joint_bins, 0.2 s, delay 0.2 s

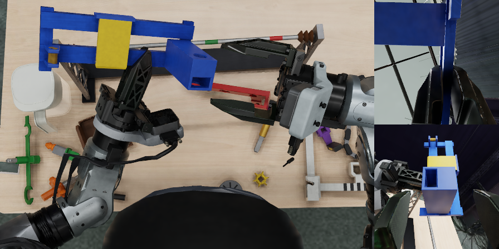R joints -29 -31 0 -21 19 -3 64, 254 -22 355, 19 98 -2, 83 -15 54, 61. L joints -20 47 -56 -17 90 51 19, 291 78 311, 82 -37 44, 57 38 -73, 8. Camera 109 20 821, 18 0 -98, 2 -100 0

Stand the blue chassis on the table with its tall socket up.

125 131 133 128 123 130 124 187 128 129 128 128 128 128 128 0
